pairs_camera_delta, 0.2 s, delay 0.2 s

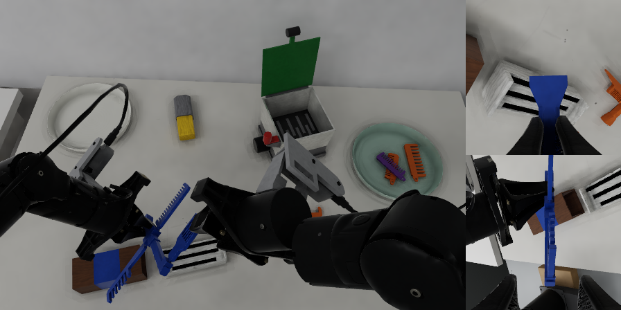R -23 90 431, -62 25 74, 72 56 41, 39. L -142 115 590, 46 38 80, 59 -80 4, 12. Camera 688, 0 -51 -86

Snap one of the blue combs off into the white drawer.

R: position x=-19 y=+9 z=+21 rotation rx=-0.3 ry=-0.2 rz=+0.1 grip=+1 | L: rotation rx=+0.1 ry=+0.0 rz=+0.0 grip=-12
